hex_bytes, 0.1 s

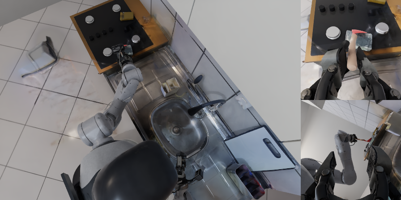R 168 1003 -2, -2 -35 93, 32 88 34, 58. L -176 935 606, -33 40 85, 93 -3 38, 10. Camera 1203, 0 95 31, 100 0 0

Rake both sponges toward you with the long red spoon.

8008008008008008008447F38017DD81F802803FFF
